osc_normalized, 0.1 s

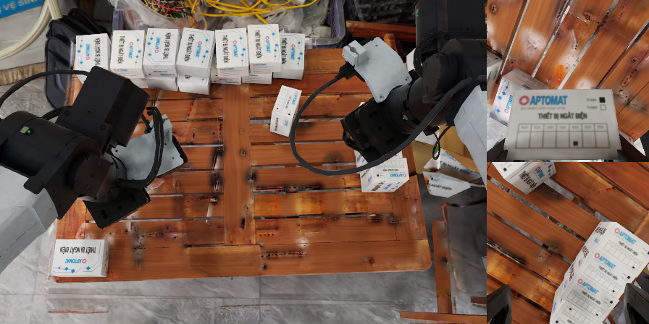R 368 -165 142, 21 20 -96, 67 -74 -1, 76. L 249 174 118, 18 8 -98, -77 -60 -20, 50. Camera 100 -15 703, 32 3 -95, 10 -99 0

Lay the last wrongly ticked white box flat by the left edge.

[0.027, 0.047, -0.003, 0.002, 0.007, 0.076, -0.57, -0.021, 0.047, -0.017, 0.076, 0.056, -0.049, 0.82]
